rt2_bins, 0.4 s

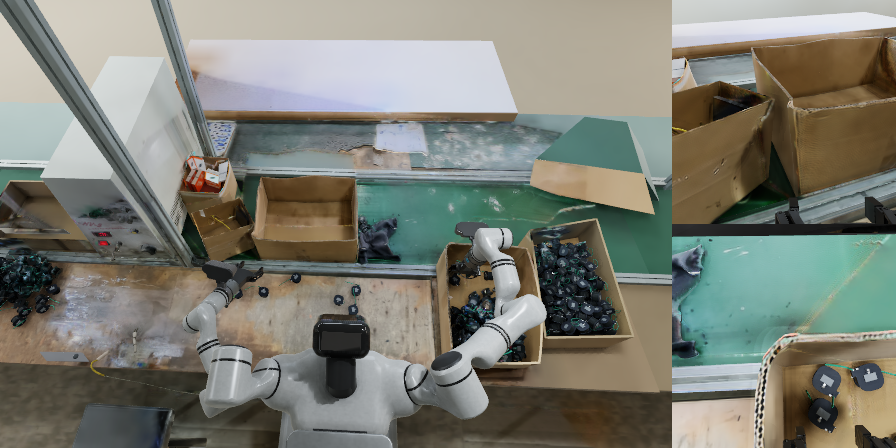R 418 -401 119, 14 1 -99, -3 -100 -1, 51. L 421 328 111, 77 -21 -60, -28 -96 -2, 66. Camera -152 6 1323, 53 2 -85, 3 -100 0

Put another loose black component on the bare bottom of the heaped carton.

0 109 145 194 127 123 135 52 128 128 128 128 128 128 0
